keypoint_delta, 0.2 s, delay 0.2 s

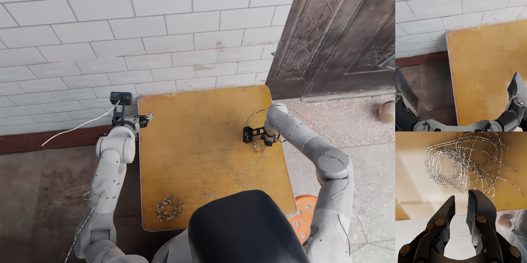R 300 1260 500, 1 100 -1, 7 1 100, 15. L -247 942 492, 3 58 81, 100 0 -3, 126. Camera 1300, -2 91 40, 100 2 0

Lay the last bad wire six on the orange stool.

R444490473503501498492500507 L500500500504500500496500500
